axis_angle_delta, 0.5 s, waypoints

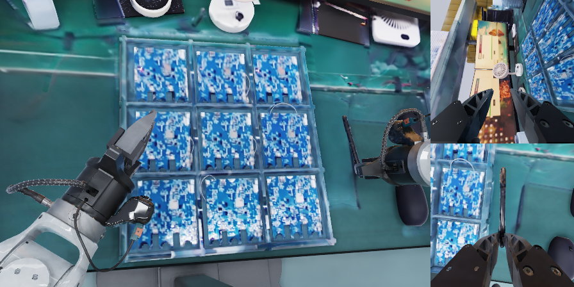R 282 -264 87, 17 4 -98, 11 -99 -2, 11. L 335 178 211, 83 -55 -11, -10 4 -99, 33. Camera 158 199 717, 27 -22 -94, -6 -97 22

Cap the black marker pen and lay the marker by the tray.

right position: -0.5 -5.2 -3.7; rotation: -0.14 -0.32 -0.94 6.5; gripper: 0.0
left position: 0.0 0.0 0.0; rotation: -0.57 -0.81 0.08 0.1; gripper: 3.4
